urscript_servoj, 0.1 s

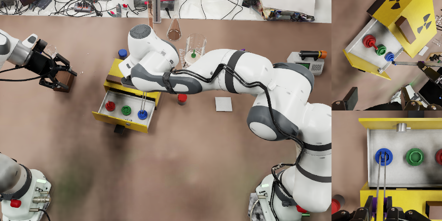R joints 59 31 -4 -89 3 120 -113, 390 46 196, 1 0 -100, 24 97 0, 22. L joints -22 -17 19 -148 -49 114 -4, 371 341 272, -14 -75 -64, 54 -60 59, 65. Camera -198 -30 1184, 44 -1 -90, 2 -100 2
servoj([1.0252, 0.5325, -0.0668, -1.5619, 0.0462, 2.1026, -1.9707]) # right
rq_move(190) # right
servoj([-0.3778, -0.2893, 0.3362, -2.5853, -0.8541, 1.9888, -0.0696]) # left
rq_move(68) # left

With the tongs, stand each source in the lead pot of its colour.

servoj([1.0219, 0.5313, -0.0642, -1.5592, 0.0519, 2.0996, -1.9775]) # right
rq_move(255) # right
rq_move(69) # left
